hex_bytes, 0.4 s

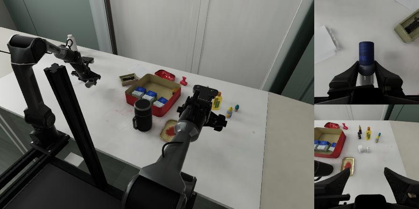R 166 508 489, 28 76 58, 90 0 -43, 96. L -375 644 909, 10 92 38, 97 0 -25, 40. Camera 703, 0 67 74, 100 0 0

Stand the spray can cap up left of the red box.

80080080080080080008A8037FE8078007FE801FFF
